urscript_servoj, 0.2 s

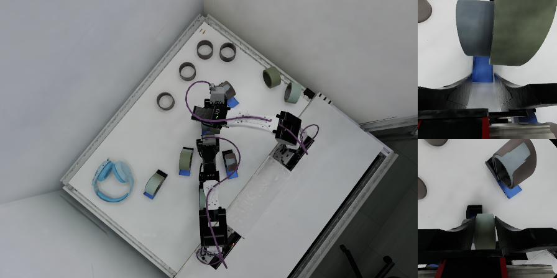R joints 23 114 92 -59 29 74, 388 -187 100, 32 -40 -86, -78 -62 0, 48. L joints -48 119 57 33 -1 0, 342 -73 25, 58 -64 -50, -73 -68 1, 54. Camera 292 -6 1184, 4 -6 -100, -78 -62 1
servoj([0.4027, 1.9876, 1.5971, -1.0298, 0.5135, 1.2879]) # right
rq_move(122) # right
servoj([-0.8440, 2.0839, 0.9947, 0.5686, -0.0098, -0.0084]) # left
rq_move(104) # left

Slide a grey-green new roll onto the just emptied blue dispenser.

servoj([0.4038, 1.9933, 1.6040, -1.0297, 0.5090, 1.2893]) # right
rq_move(171) # right
rq_move(172) # left
